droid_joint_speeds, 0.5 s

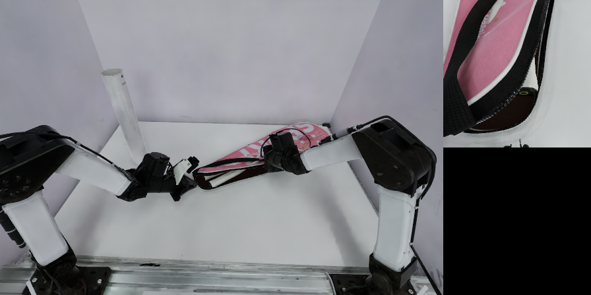R joints 31 114 61 15 15 102, 456 -172 65, 78 17 -60, 59 11 80, 44. L joints -39 100 36 27 13 9, 307 109 56, 47 -67 -58, -82 -57 0, 8. Camera -177 1 658, 75 1 -66, 3 -100 1

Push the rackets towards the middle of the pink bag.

[0.04, -0.10, -0.19, 0.09, 0.03, 0.03, 0.52, 0.00, 0.00, 0.00, 0.00, 0.00, 0.00, 0.91]
